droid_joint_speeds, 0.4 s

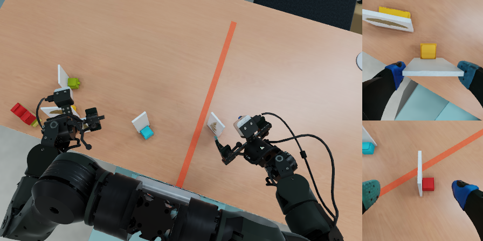R joints 15 51 -50 87 37 25 -5, 275 -94 141, 43 70 -57, 84 -55 -5, 87. L joints 34 -30 -21 111 -41 26 61, 170 320 126, 33 18 -93, 53 -85 3, 64. Camera 21 -35 1050, 25 8 -96, 31 -95 0

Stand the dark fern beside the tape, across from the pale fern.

[0.00, 0.00, 0.00, 0.00, 0.00, 0.00, 0.00, 0.05, 0.00, 0.00, 0.00, 0.00, 0.00, 0.00, 0.00, 0.75]
